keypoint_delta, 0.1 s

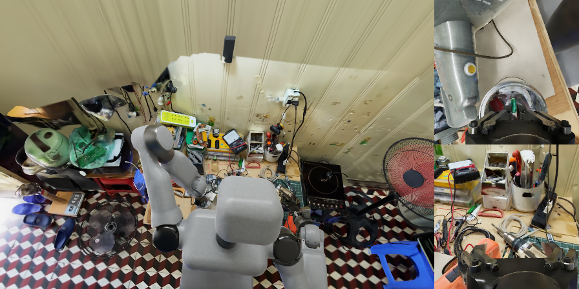R 394 1245 353, -16 60 78, 98 3 18, 88. L -54 1306 327, 7 100 -2, -43 2 -90, 7. Camera 1416, 2 88 47, 100 -2 0

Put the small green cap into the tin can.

L501500500489500484507499521
